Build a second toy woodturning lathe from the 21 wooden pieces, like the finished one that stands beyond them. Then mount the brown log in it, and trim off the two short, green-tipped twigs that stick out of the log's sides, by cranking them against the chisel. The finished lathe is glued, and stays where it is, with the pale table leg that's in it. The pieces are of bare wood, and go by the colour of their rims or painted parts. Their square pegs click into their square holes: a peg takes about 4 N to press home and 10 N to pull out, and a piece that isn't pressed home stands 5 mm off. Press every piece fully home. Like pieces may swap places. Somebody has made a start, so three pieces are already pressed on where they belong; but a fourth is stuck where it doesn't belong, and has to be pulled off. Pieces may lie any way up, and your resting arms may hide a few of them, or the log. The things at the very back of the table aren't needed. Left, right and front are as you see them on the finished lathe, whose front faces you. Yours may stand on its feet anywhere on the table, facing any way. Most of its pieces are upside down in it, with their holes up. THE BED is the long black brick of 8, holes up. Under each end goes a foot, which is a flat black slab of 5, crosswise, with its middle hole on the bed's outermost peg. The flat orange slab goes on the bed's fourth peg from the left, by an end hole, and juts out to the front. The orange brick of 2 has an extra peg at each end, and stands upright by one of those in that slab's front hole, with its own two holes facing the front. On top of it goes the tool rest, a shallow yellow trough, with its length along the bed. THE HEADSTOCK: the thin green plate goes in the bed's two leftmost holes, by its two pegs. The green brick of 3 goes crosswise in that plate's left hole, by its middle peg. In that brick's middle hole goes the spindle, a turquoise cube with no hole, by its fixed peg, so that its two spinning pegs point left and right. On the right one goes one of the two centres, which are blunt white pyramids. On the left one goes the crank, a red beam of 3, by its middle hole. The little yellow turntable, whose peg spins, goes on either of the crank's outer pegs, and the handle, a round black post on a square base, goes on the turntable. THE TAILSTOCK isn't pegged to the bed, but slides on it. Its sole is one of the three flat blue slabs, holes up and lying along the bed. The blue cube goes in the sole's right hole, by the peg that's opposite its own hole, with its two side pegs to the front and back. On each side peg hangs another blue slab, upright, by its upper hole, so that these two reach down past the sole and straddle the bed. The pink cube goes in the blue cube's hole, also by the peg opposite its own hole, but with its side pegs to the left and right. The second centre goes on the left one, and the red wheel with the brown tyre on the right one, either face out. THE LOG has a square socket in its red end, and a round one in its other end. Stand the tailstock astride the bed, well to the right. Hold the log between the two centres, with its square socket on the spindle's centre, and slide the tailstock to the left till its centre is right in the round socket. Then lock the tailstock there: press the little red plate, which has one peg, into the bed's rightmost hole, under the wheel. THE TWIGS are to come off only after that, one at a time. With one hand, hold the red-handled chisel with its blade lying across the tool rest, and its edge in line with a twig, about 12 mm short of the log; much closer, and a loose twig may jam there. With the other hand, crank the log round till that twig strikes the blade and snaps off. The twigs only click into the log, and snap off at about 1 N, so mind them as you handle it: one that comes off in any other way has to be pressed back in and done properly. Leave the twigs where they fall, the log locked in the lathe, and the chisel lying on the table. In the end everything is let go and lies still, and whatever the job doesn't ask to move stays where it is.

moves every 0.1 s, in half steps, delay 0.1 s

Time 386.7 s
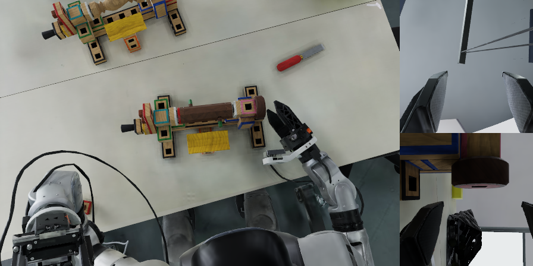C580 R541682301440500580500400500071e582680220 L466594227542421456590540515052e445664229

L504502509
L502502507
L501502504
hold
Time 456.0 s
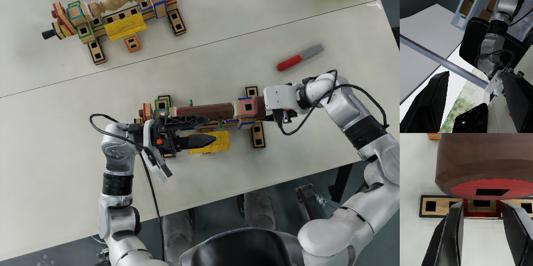C580 R537696300436576492487499599031e586649263 L508648280597478509523588458049e460676238

R502504500
R504510499500502500490
R504512499499502498490
R505516497
R507522498
R507524496497504497490
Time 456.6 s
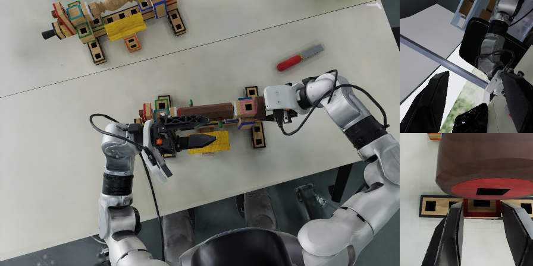C580 R537696300435576492486499599031e586649263 L508648280597478509523588458049e460676238

R507524496497504497490
R505522495497504495490
R505522495497504495490
R505522495495504495490
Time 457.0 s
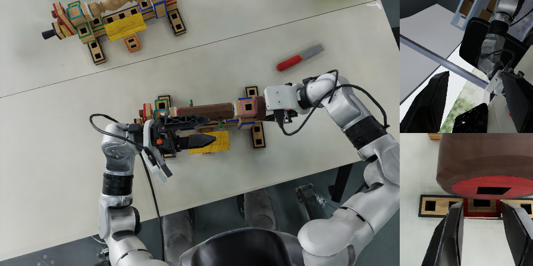C580 R537696300435576492486499599031e586649263 L508648280597478509523588458049e460676238

R507522496495504495490
R507522496497504495490
R505522497497504495490
R505522497497504495490
R503506497497502497490
R500488498500500500490
R502490499499502498490
R504490501499504498490
